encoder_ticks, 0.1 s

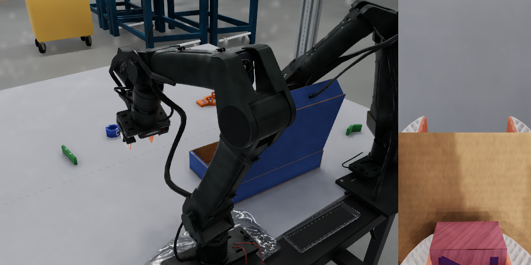R joints 53 99 52 -42 0 -35, 169 -73 25, 0 0 -100, 100 -6 0, 40. L joints 9 67 55 -53 4 8, 271 302 174, 42 -2 -91, -5 -100 0, 53. Camera -404 589 625, 71 -48 -51, -56 -83 0
2653,3173,2639,1566,2051,1655,40,2152,2815,2673,1447,2099,2133,53

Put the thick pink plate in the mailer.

2657,3192,2636,1572,2058,1653,29,2152,2815,2673,1447,2099,2133,54
